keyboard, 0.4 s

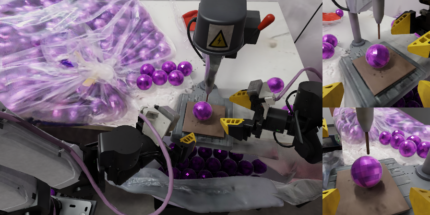R 155 466 344, -87 20 46, 46 -1 89, 75. L 13 445 283, 69 24 69, 71 1 -71, 79. Camera 550, -4 79 61, 100 5 0

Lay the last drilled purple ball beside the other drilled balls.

R> a5 f8 k1
